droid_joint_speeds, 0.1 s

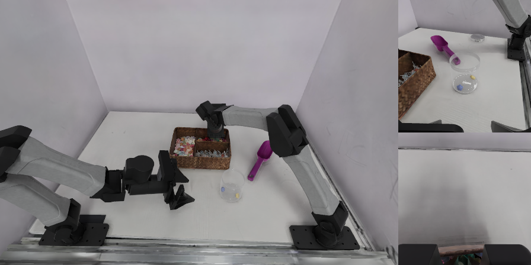R joints 44 138 114 -38 34 39, 444 -81 34, 67 -13 -73, -10 -99 9, 13. L joints -73 79 26 34 0 0, 112 38 99, 28 -90 -33, -96 -29 -1, 73. Camera -250 2 678, 75 0 -66, 1 -100 1

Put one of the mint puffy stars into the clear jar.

[0.02, -0.27, -0.19, -0.01, 0.03, 0.00, 0.86, 0.00, 0.00, 0.00, 0.00, 0.00, 0.00, 0.01]
